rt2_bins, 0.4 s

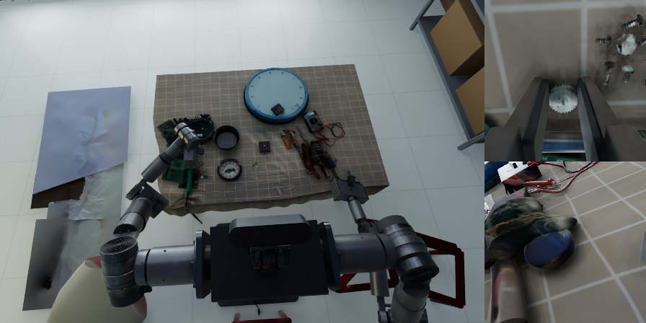R 366 -423 50, 92 -1 -38, -15 -93 -34, 80. L 503 273 12, 0 -1 -100, -100 3 0, 15. Camera -8 48 1213, 37 -1 -93, -6 -100 -2

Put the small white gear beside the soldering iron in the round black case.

0 128 128 128 128 128 128 0 128 128 138 128 128 128 255
